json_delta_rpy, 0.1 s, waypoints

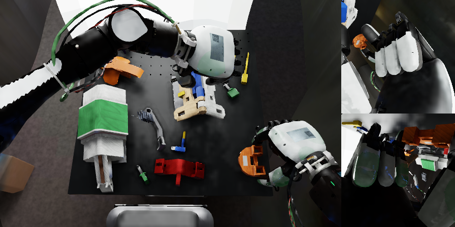R 301 -191 51, -4 71 -70, -100 -4 1, 69, tips 38 118 70, 42 26 81, 23 76 1, 39 72 -12, 53 71 -25. L 452 -47 154, -37 -3 -93, 11 -99 -1, 21, tips 34 -96 75, 36 -53 81, 15 -76 10, 30 -76 -4, 44 -76 -15. Camera 144 0 700, 39 3 -92, 2 -100 -3

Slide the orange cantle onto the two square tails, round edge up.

{"right": {"position": {"x": 28.8, "y": 60.6, "z": 50.0}, "rotation": {"roll": 15.8, "pitch": -8.8, "yaw": 1.9}, "grip": 0.56, "thumb": {"thumb_x": 0.0, "thumb_y": 0.1, "thumb_z": 0.0}}, "left": {"position": {"x": -30.8, "y": 39.4, "z": 60.0}, "rotation": {"roll": -12.8, "pitch": -1.5, "yaw": -4.2}, "grip": 0.29, "thumb": {"thumb_x": 0.0, "thumb_y": 0.3, "thumb_z": -0.1}, "index": {"index_x": 0.0, "index_y": -0.7, "index_z": -0.3}}}
